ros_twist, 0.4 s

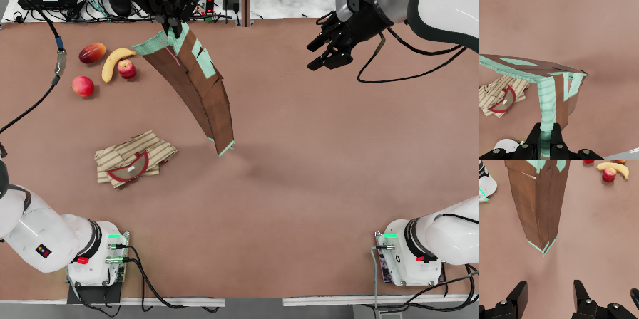R 365 -141 499, 4 57 -82, 100 -7 0, 50. L 330 152 621, 0 0 -100, -27 -96 0, 12. Camera -94 19 1036, 36 2 -93, 0 -100 -2

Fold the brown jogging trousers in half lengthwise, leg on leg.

right_twist: {linear: {x: 0.001, y: 0.001, z: 0.003}, angular: {x: 0.00, y: 0.00, z: 0.00}}
right_gripper: {position: 0.050}
left_twist: {linear: {x: 0.000, y: 0.000, z: 0.000}, angular: {x: 0.00, y: 0.00, z: 0.00}}
left_gripper: {position: 0.000}
